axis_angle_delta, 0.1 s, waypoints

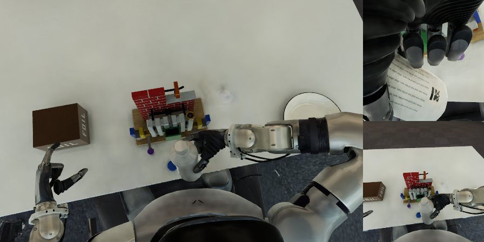R 148 -4 143, -66 57 -49, -75 -43 51, 58, tips -11 -58 140, -12 -131 137, 3 -76 82, 19 -75 79, 34 -83 75. L 176 291 128, 59 -58 -56, 76 64 14, 79, tips -18 52 135, -18 147 127, 1 81 78, 15 83 79, 31 83 74. Camera 83 26 718, 28 -2 -96, -8 -100 0

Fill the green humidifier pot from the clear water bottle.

right position: 1.3 1.1 -1.7; rotation: -0.38 0.90 -0.21 30.3; gripper: 4.4; thumb: 0.0 0.0 0.0; index: 0.0 0.0 0.0
left position: 0.1 -0.1 0.1; rotation: 0.03 0.36 -0.93 0.1; gripper: 8.3; thumb: 0.0 0.0 0.0; index: 0.0 0.0 0.0
